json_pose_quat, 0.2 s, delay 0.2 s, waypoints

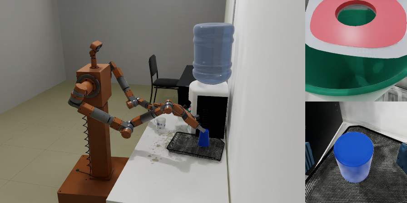R 783 -244 139, 74 20 -64, 26 -97 -1, 88. L 728 57 112, 92 25 -30, 26 -97 0, 84. Base. Camera 642 -1913 922, -10 93 -34, 99 11 0
{"right": {"position": [0.783, -0.244, 0.139], "rotation": [0.057, -0.897, -0.116, -0.422], "gripper": 0.088}, "left": {"position": [0.728, 0.057, 0.112], "rotation": [0.078, -0.800, -0.106, -0.585], "gripper": 0.084}, "base": [0.000, 0.000, 0.000]}

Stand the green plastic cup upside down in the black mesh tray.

{"right": {"position": [0.783, -0.244, 0.138], "rotation": [0.059, -0.899, -0.115, -0.418]}, "left": {"rotation": [0.079, -0.799, -0.107, -0.586], "gripper": 0.069}, "base": [-0.001, -0.001, 0.000]}
